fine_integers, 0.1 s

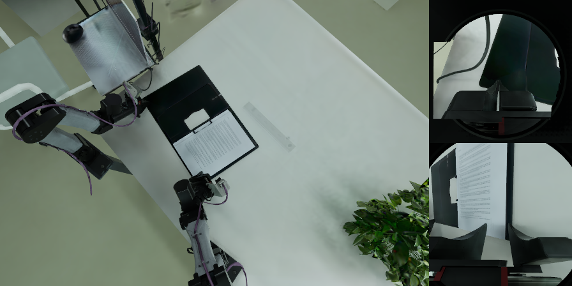R 224 -123 47, 77 8 -63, -29 -84 -46, 49. L 341 295 28, 89 -12 -43, -10 -99 8, 0. Camera 191 -198 1015, 18 13 -98, 60 -80 0
22373,-12323,4674,-24936,6777,-11508,4924,34082,29503,2753,25639,-633,16066,0

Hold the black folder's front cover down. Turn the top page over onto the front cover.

22502,-11830,3899,-25040,6815,-11492,4858,33454,29705,1752,25939,-693,15733,0
